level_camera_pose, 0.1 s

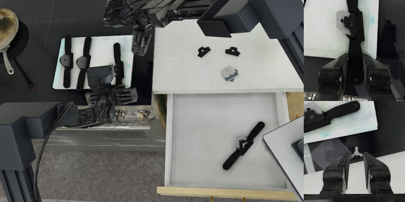R -158 757 503, -37 90 25, 24 -17 96, 22. L -241 822 378, -3 68 73, 100 0 4, 24. Camera 850, -15 92 36, 99 16 0
R461689376463590525524483596022 L440706344497568573600500504024

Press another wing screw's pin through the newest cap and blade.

R453690370468594510508492599019 L440706344497568573600500504012
